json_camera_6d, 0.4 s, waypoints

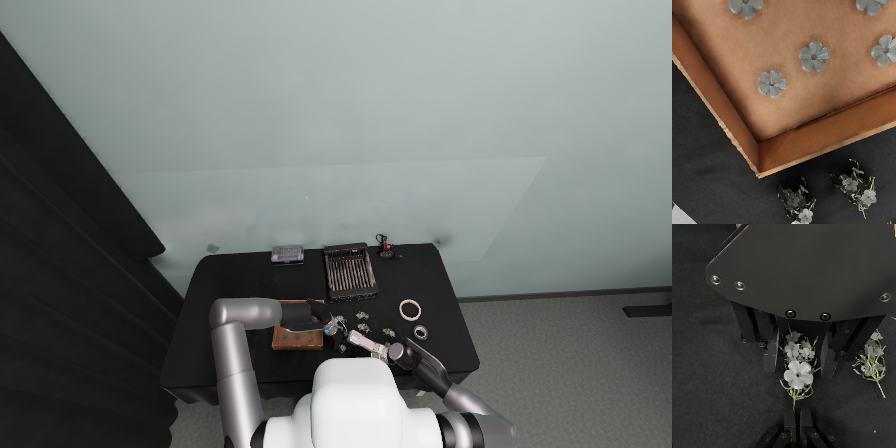R 55 526 1211, -68 23 69, 38 -70 60, 3. L 21 491 1192, 24 71 66, 41 -69 59, 30. Camera 1277, -1 -65 -76
{"right": {"position": [0.055, 0.526, 1.211], "rotation": [-0.628, -0.673, -0.392, 0.377, -0.703, 0.603], "gripper": 0.003}, "left": {"position": [0.021, 0.491, 1.192], "rotation": [-0.877, -0.128, 0.462, 0.413, -0.692, 0.592], "gripper": 0.030}}

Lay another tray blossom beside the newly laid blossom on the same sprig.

{"right": {"position": [0.054, 0.526, 1.211], "rotation": [-0.628, -0.673, -0.392, 0.377, -0.703, 0.603], "gripper": 0.000}, "left": {"position": [-0.009, 0.461, 1.185], "rotation": [-0.878, -0.126, 0.462, 0.410, -0.697, 0.588], "gripper": 0.030}}
